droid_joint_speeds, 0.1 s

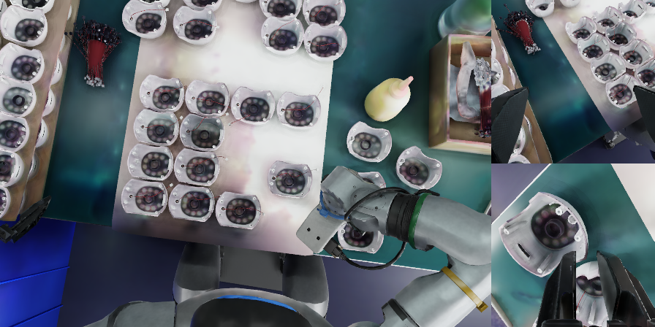R joints -96 -58 105 -29 6 21 72, 189 -148 45, -16 -25 -95, 56 77 -30, 17. L joints 51 70 90 -6 -40 49 -84, 163 344 225, 72 -39 -58, -46 -89 3, 82. Camera 146 26 853, 14 2 -99, 13 -99 0

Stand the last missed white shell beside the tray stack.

[-0.41, -0.32, -0.21, -0.17, 0.30, -0.11, 0.38, 0.74, 0.00, 0.00, 0.00, 0.00, 0.00, 0.00, 0.00, 0.00]
